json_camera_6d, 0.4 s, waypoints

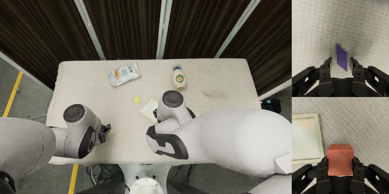R 91 137 828, 1 40 92, 73 62 -28, 41. L -229 185 829, 1 40 91, -97 21 -8, 36. Camera 866, -1 -40 -92
{"right": {"position": [0.091, 0.137, 0.828], "rotation": [0.683, -0.672, 0.287, 0.730, 0.622, -0.282], "gripper": 0.041}, "left": {"position": [-0.229, 0.185, 0.829], "rotation": [0.225, 0.889, -0.398, -0.974, 0.212, -0.078], "gripper": 0.036}}

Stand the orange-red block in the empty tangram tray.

{"right": {"position": [0.067, 0.090, 0.828], "rotation": [0.683, -0.670, 0.290, 0.730, 0.621, -0.284], "gripper": 0.001}, "left": {"position": [-0.229, 0.185, 0.829], "rotation": [0.225, 0.889, -0.399, -0.974, 0.212, -0.078], "gripper": 0.036}}
